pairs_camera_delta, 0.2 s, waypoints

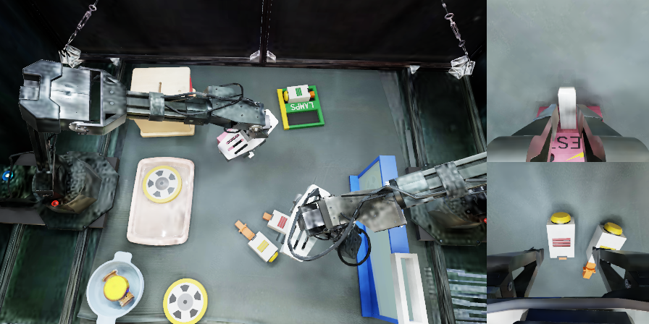R 103 143 701, -16 30 94, -46 82 -33, 57. L 7 -34 805, -8 21 97, -78 60 -20, 16. Camera 784, -1 -36 -93

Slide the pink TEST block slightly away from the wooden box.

R: position x=+2 y=-2 z=+12 rotation rx=+0.4 ry=+0.4 rz=+0.2 grip=+1 | L: position x=+6 y=+24 z=+1 rotation rx=-0.5 ry=+0.5 rz=+3.7 grip=-16
